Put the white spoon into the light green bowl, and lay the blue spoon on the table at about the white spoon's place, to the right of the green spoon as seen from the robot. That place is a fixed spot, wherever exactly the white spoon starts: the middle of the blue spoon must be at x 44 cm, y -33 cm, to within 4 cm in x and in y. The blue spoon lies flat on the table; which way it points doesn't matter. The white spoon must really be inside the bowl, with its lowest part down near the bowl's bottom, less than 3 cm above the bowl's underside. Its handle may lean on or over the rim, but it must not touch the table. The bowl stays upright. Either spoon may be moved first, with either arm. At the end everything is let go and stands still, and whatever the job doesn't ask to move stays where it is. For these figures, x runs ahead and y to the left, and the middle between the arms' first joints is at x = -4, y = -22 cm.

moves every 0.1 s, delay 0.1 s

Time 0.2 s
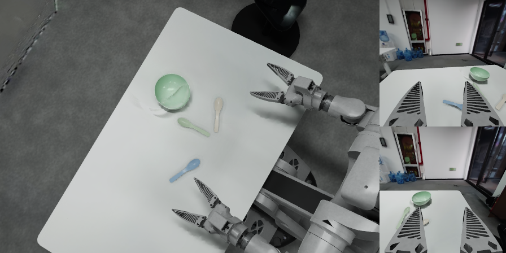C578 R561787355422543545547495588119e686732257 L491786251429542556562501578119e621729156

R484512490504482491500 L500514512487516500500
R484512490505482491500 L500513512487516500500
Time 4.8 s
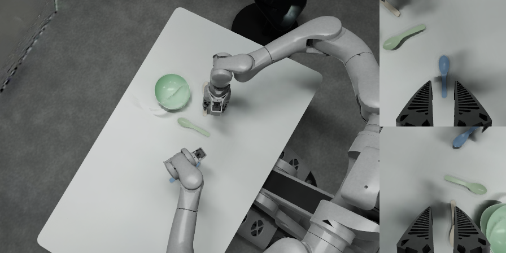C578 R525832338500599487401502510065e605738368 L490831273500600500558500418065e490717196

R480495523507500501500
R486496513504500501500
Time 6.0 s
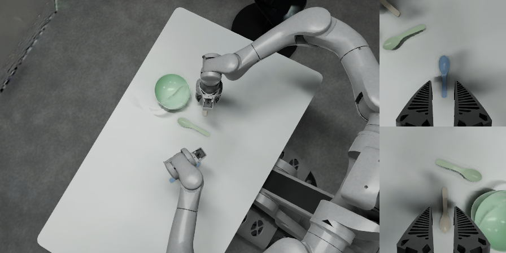C578 R516832350500600499400500509065e595726370 L490831273500600500558500418065e490717196

hold
Re498493502
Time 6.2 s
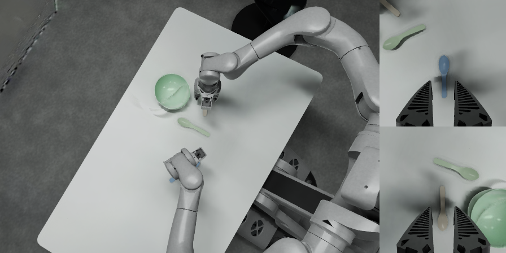C578 R515832350500600499400500509065e594725370 L490831273500600500558500418065e490717196

Re498493502
R496497501
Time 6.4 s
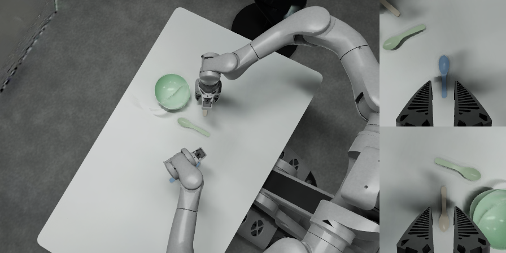C578 R516832350501600499400501509065e594725370 L490831273500600500558500418065e490717196

hold
hold
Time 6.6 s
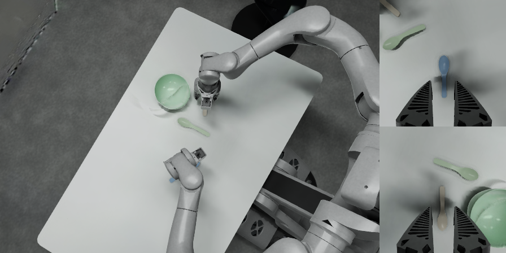C578 R515832350500600499400500509065e594724370 L490831273500600500558500418065e490717196

hold
hold
hold
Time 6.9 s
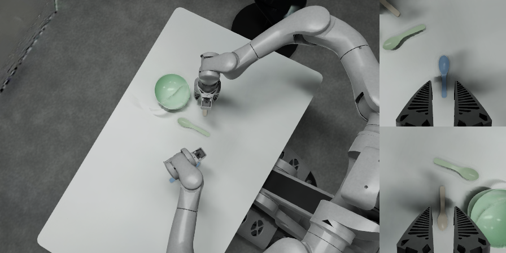C578 R515832350500600499400500509065e594724370 L490831273500600500558500418065e490717196

hold
hold
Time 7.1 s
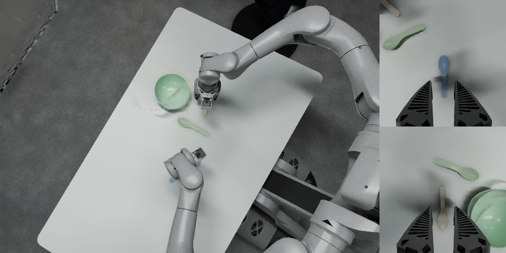C578 R515832350500600499400500509065e594724370 L490831273500600500558500418065e490717196

R501509500500500500477 L500511498500499500477
R501518500501500500477 L500522496500499500477
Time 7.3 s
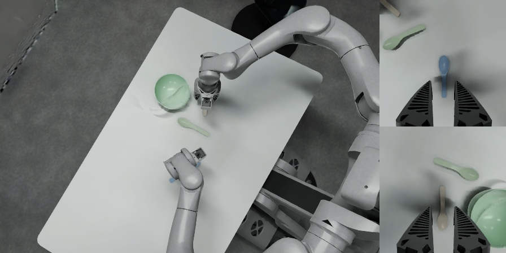C578 R515832350500600499400500509052e593725370 L490832273500600500558500419053e490718196

R503519499500500500490 L501523497500499499490
R503515499 L501517499e498496506
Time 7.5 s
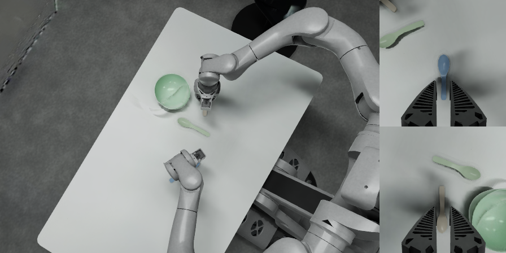C578 R515835350500600499400500509040e593726369 L490835272500600500558500419040e491718196

R502511500e497496500 L501511500e496490507
R502508501e495493500 L493502504
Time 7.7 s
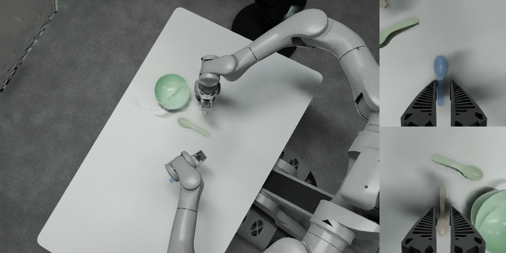C578 R517840350501600499400501509041e593726369 L492840271502600499558498419041e490718197

R496500501501500501487 L494499503501500502487
R497499501501500501487 L498500501500500501487
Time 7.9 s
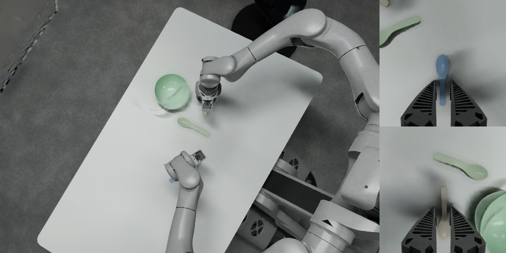C578 R516840350500600499400500509038e593725369 L491840272501600499558499419038e490717198

R500500500500500500493 L498499501501499501494
L497500501
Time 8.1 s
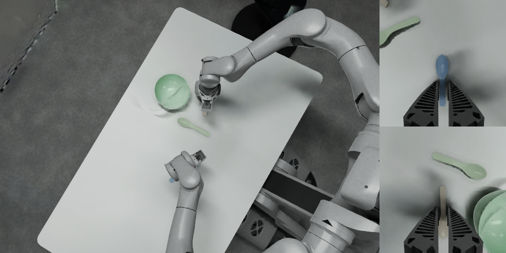C578 R516840350500600499400500509027e593725369 L491840272501600500558499419027e490717198

L498500500
hold
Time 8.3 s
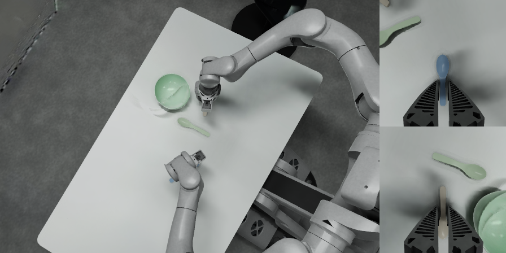C578 R515840350500600499400500509027e593725369 L491840272501600500558499419027e490717198

hold
R500499500500500500481 L499500500500500500481
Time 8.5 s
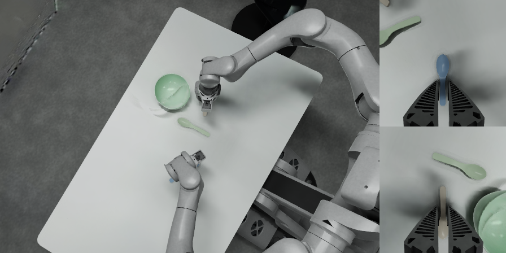C578 R515840350500600499400500509027e593725369 L491840272501600500559500419027e490717198

R500499500500500500481 L499500500500500500481
R500500500500500500492 L499500500500500500493
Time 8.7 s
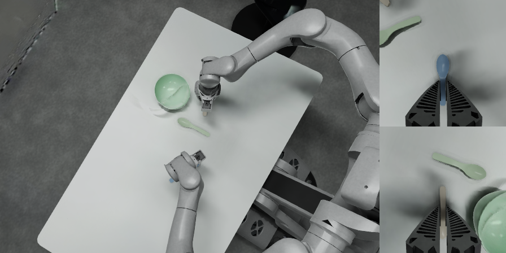C578 R515839350500600499400500509013e592725369 L491840272501600500559500419013e490717198

R500500500500500500495
R500500500500500500495
